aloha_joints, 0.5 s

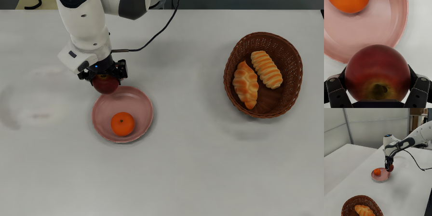R joints -3 16 -3 -109 0 124 -12, 614 -60 82, 1 0 -100, 11 -99 0, 79. Camera 997 120 751, -42 0 -91, -6 100 3
[-0.048, 0.276, -0.052, -1.896, 0.000, 2.170, -0.204, 0.89]

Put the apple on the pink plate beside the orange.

[0.002, 0.397, -0.027, -1.784, -0.005, 2.171, -0.143, 0.43]
